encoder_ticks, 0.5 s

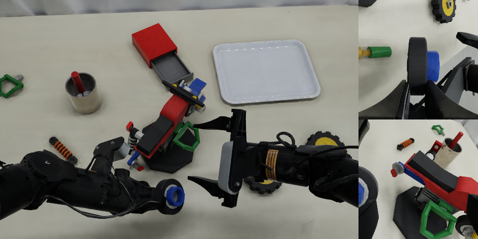R joints 30 77 -27 -73 -33 20, 229 -46 169, 36 79 -50, 89 -13 43, 88. L joints -32 81 -30 -76 38 37, 153 35 127, 1 -72 -69, -19 -68 71, 18. Camera -6 20 737, 47 -5 -88, -4 -100 4
2391,2926,1736,1220,1668,2270,88,1680,2973,1712,1181,2481,2472,18

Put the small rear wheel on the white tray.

2336,2969,1804,1134,1501,2269,88,1687,2972,1723,1180,2483,2470,0
